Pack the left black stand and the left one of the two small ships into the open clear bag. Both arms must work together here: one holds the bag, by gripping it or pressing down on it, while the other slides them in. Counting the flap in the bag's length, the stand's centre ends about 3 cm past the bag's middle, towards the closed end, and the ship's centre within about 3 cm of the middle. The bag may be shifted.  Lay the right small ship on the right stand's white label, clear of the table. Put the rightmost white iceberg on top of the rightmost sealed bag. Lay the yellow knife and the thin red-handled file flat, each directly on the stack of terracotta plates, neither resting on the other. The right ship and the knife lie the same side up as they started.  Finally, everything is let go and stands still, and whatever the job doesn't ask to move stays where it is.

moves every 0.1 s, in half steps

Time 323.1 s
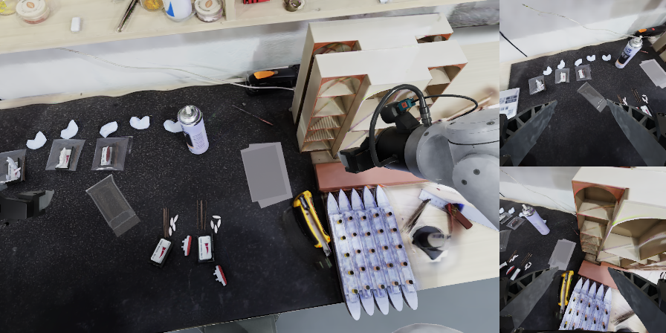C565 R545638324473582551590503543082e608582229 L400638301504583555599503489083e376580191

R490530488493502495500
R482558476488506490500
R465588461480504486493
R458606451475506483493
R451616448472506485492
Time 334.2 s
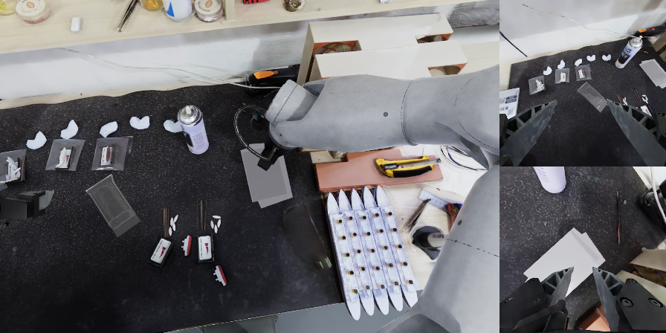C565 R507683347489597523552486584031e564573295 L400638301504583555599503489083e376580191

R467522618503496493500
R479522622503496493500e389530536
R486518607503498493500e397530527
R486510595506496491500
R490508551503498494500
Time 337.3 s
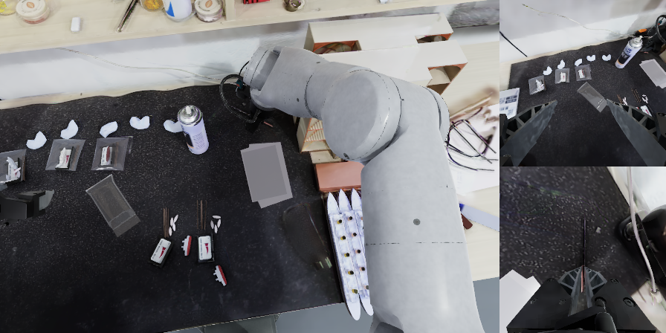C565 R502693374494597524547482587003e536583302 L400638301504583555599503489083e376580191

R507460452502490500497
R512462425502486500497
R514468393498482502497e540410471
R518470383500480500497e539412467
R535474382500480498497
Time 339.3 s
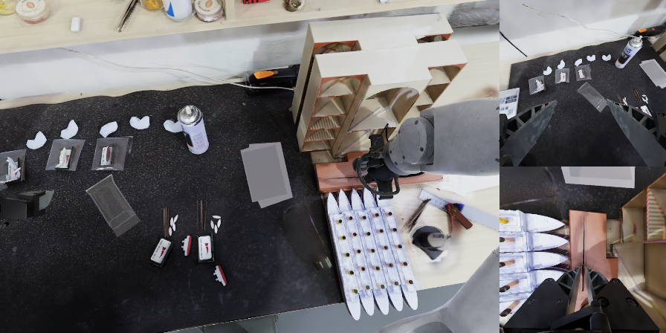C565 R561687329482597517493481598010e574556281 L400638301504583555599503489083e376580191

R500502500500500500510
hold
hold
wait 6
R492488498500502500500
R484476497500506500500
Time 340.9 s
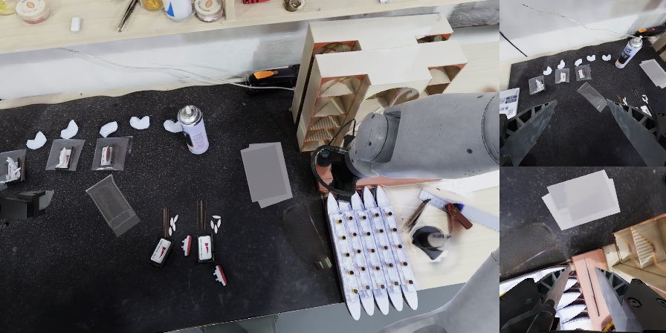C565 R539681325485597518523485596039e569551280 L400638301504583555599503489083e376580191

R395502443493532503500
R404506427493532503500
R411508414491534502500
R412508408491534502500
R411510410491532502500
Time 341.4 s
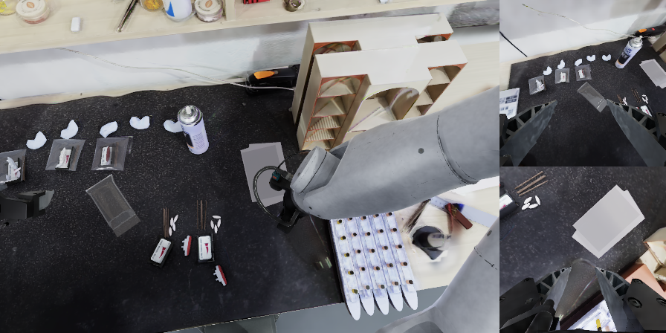C565 R516682307490598518555491583039e564554285 L400638301504583555599503489083e376580191

R412510408491532504500
R412510408493534503500
R412512408491534502500
R412512406491530502500
R414512408493532503500
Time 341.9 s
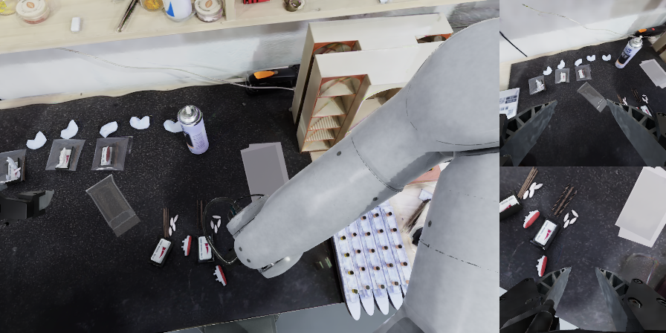C565 R494684286493598516581497559039e548563295 L400638301504583555599503489083e376580191

R414512408491532502500
R428510421491526502500e435574530
R437508435493520503500e451574523
R465508459496512501500
R487504483
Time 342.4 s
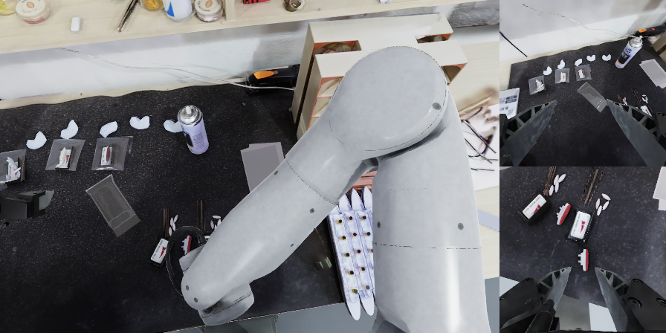C565 R480686271494599513591500542039e535576301 L400638301504583555599503489083e376580191

hold
hold
hold
R500514502500500500490
R497528504500500500490
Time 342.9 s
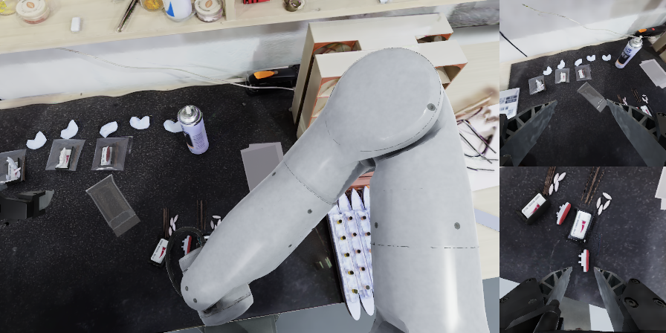C565 R479687271494599513591500542033e534577301 L400638301504583555599503489083e376580191

R499534504500500500494
R500534502
R500526500
R500518500
R500508502498500500479
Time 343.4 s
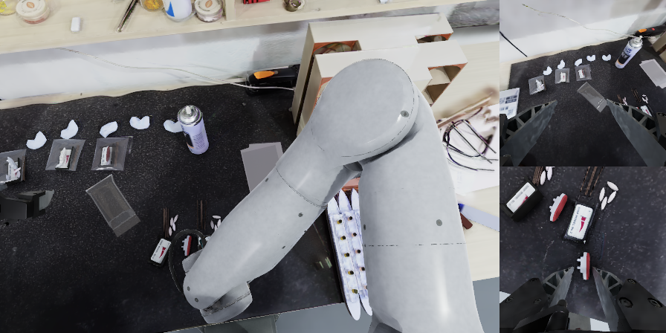C565 R479693272494599513590500543025e531581302 L400638301504583555599503489083e376580191

R500504500500500500479
R500502500500500500490
R500500500500500500494
R500500500500500500494
R500502500500500500494
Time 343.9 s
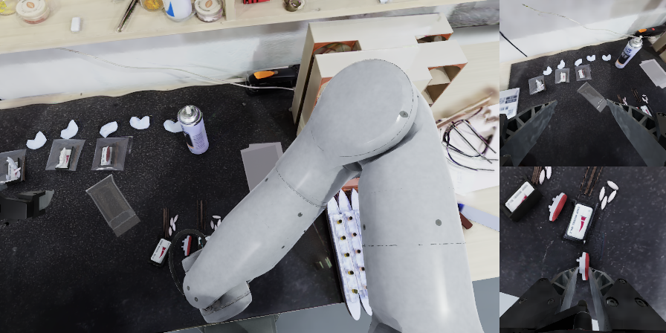C565 R479694272494599513591500542015e532581302 L400638301504583555599503489083e376580191

R500502500500500500504
hold
R500488500
R502476500
R501466504
R501466506
R501478504e520494500
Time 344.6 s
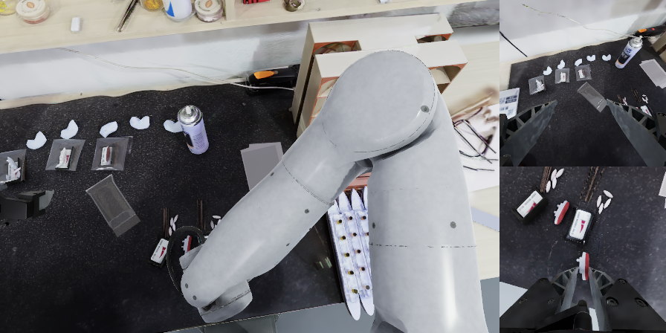C565 R480688272494599513591500543015e534578302 L400638301504583555599503489083e376580191

R501492504e514502501
hold
hold
hold
R489500516500508502500
R478500532500518500500
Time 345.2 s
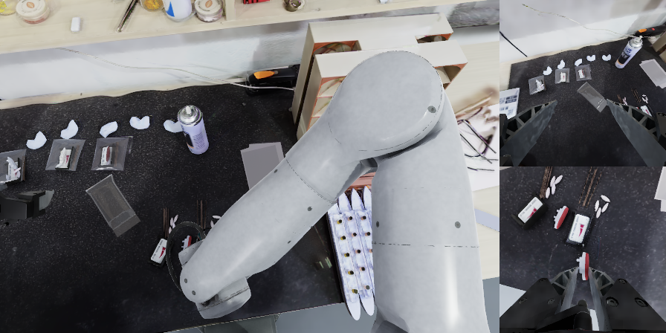C565 R478687274495599513592500539015e535579302 L400638301504583555599503489083e376580191

R464500550500528500500
R456500559500532500500
R462506552500528502500e499538506
R467512543502524502500e499544506
R481520523500516500500
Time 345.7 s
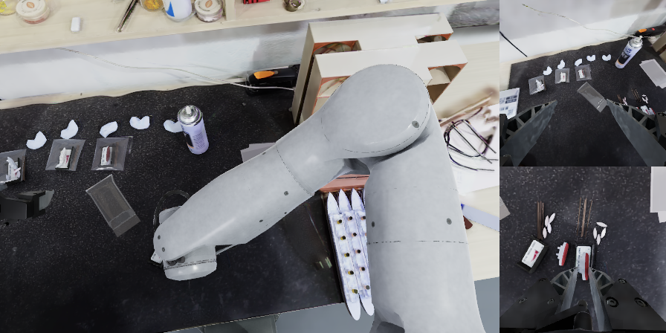C565 R470689286497599514599500516015e535585303 L400638301504583555599503489083e376580191

R490524512500508500500
R495522503
R500518500
R500508498
hold
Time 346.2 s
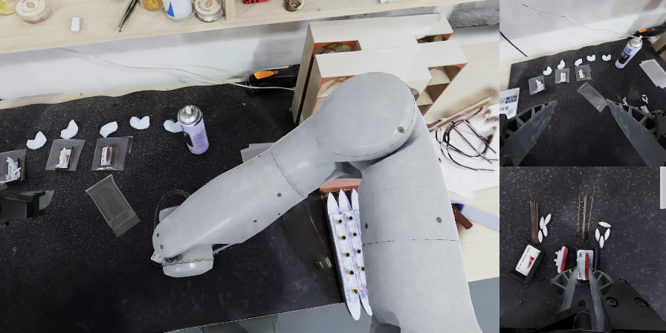C565 R469693287498599514599500514015e533588303 L400638301504583555599503489083e376580191

R498500500500500500514
R498500500500500500512
R498500500500500500507
hold
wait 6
R497484504500498500500
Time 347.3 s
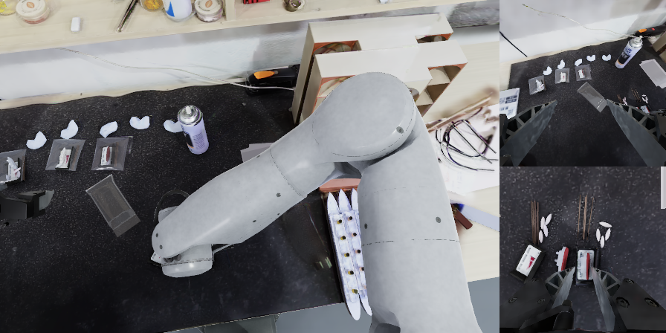C565 R469692287498599513599500514026e533588303 L400638301504583555599503489083e376580191

R495470505502494502500
R476458518507480507500
R462454529510468510500
R443460542513456517500 Le504478499
R432470548515446519500 Le506472499
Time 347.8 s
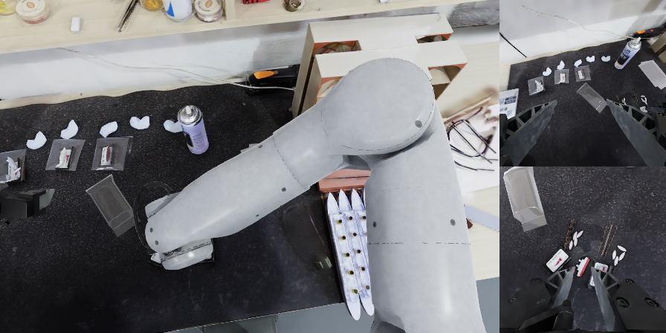C565 R458683292483597517590508542026e533581302 L401638301504583556599503489083e376578191

R431482554517446519494 L496504497
R429488554517446519494
R431496552515444517491e466460487
R429498554517444518494e456458485
R429496560521442516491 L518522491496504501485e505472505
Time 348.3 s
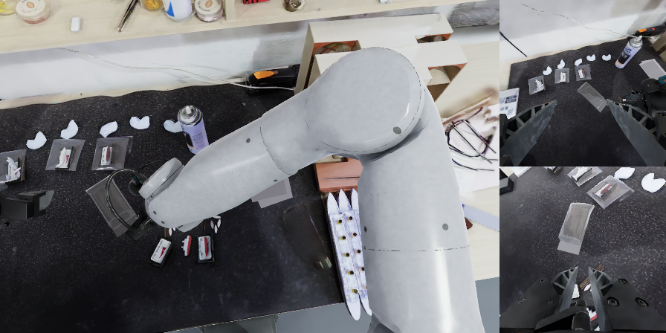C565 R438681305455588514553514584015e528576300 L401639301504583555599503489079e376577192

R429500554517444518494 L532544480492508500485e504472511
R431502552515446519494 L552572463485512501479
R431506550515446517500e439510488 L563584459483512503486
R429508550515448517492e424516483 L580590456476516497480
R427504551519446516494 L588590458471520492486
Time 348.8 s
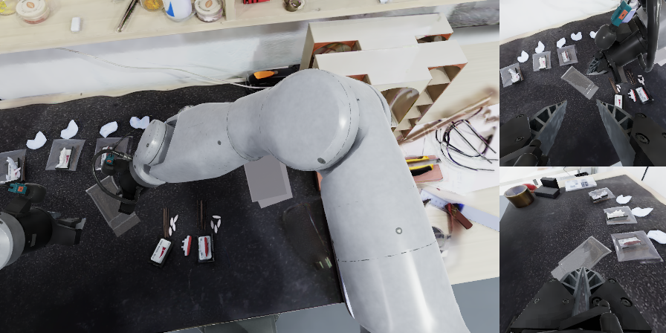C565 R419680316437577496501506600000e516580299 L414657292507591541597503477046e374581200

R436514545514460511500 L597588462473518493480
R446524537509474508500 L606586465473516493486
R459528523503486505500 L619586464478516496480
R470530517 L622586468484514499486
R485520505e468518484 L614574467490512500492
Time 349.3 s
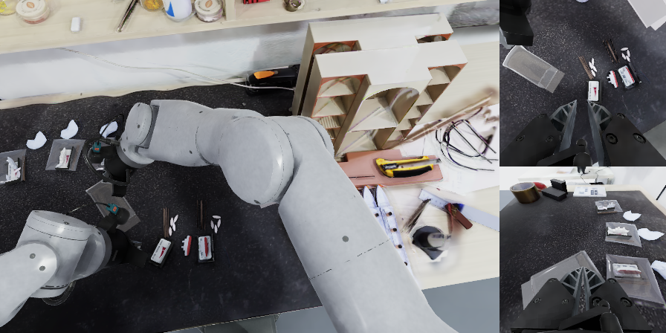C565 R408685324433574489485501599000e504593295 L439679284509597523594499466016e372611219

R496508499 L599560472498510500500
L557532480498506498500
L523510486e504506511
Le497492506
hold
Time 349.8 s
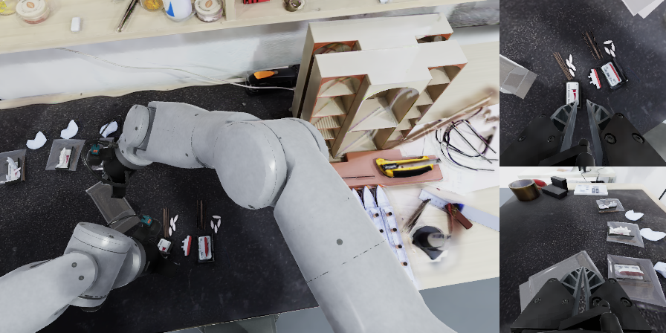C565 R407685324434574489484500599000e503594294 L449685281511597522593498462015e376621226

hold
hold
R500508502 L498516502502498500500
R500516500 L497532504506500501500
R500518498 L500538498
R501514496 L503538494500500498500e498496502
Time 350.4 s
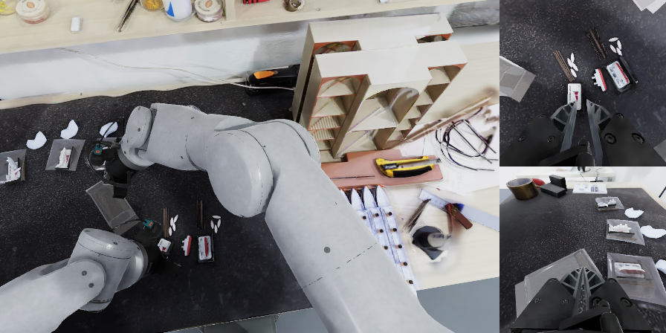C565 R408688324434574490485500599000e500594293 L448690283510596526593500463015e376622224

R501512496 L502528498e497490507
R499510496 L496518499
R501508496 L498508502
R501508496
R503508496 L502500498500500500484
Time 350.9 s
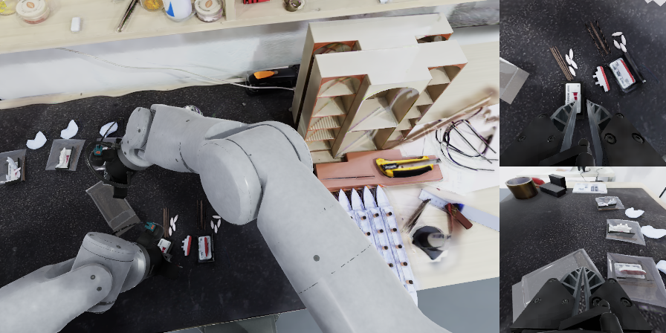C565 R407688325433574490485500599000e498594291 L448693283510596526593500463009e376621225

R503508494 L502500498500500500484
R503508494
R503508494
R503508494
R503508494
R503508494
R503508494
R503508494
R503508494
R503508494 L498488502500496500499
R503508494 L495476503500492500499
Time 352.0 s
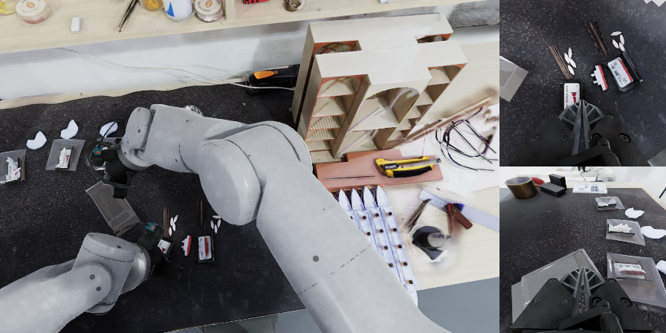C565 R407688325433574490485500599000e497594291 L448692282510596525593499465001e376621225

R503508494 L485472515502474500499
R503508494 L478478520502460502499
R503508494 L475488524502448502499
R503508494 L475494526502440500499e506502523
R503508494 L470500527502438500499e505500525
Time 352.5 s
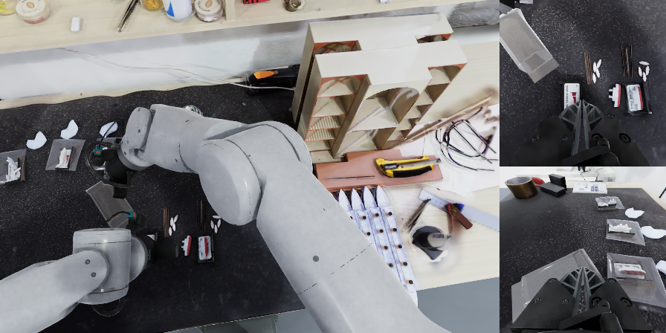C565 R407688325433574490485500599000e497594291 L442689286498596527600500509001e377622229

R503508494 L468500528502438500499
R503508494 L473504525500438500499
R503508494 L473506525500440500499
R503508494 L480508519500450500499e500474543
R503508494 L476506520502458502499
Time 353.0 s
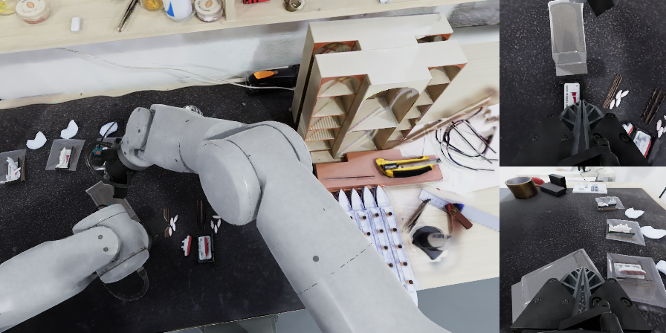C565 R407688325433574490485500599000e497594291 L436691291485596522581500559002e379622236

R503508494 L485502515502478502499
R503508494 L495500507
R503508494
R503508494 L498498502
R503508494 L496500501
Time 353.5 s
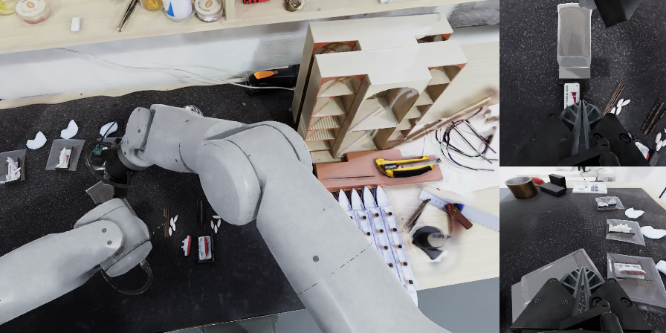C565 R407688325433574490485500599000e497594291 L435691292483596521577500563002e379620239

R503508494 L496500501
R503508494
R503508494
R503506494
R503508494
R503508494
R503508494
R503508494 L494504511
R503508494 L488506520
R503508494 L483508525
